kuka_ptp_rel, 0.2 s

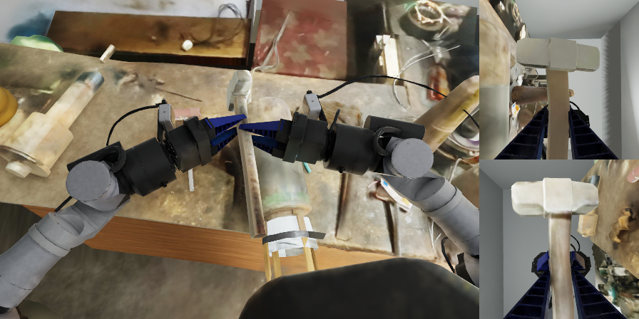R joints -32 -50 19 -109 -123 34 -62, 440 -12 247, 42 91 1, 0 1 -100, 30. L joints -46 60 -39 -105 148 21 80, 462 -8 247, 42 -91 0, 0 0 100, 30. Camera 137 44 719, 46 -7 -89, -15 -99 0

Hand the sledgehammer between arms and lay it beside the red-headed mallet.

R: PTP_REL {A1 -0.31, A2 -0.46, A3 0.28, A4 -0.14, A5 0.24, A6 -0.17, A7 0.49}
R: GRIP(47.1)
L: PTP_REL {A1 -0.13, A2 0.09, A3 -0.11, A4 -0.01, A5 0.05, A6 -0.08, A7 0.00}
L: GRIP(0.0)
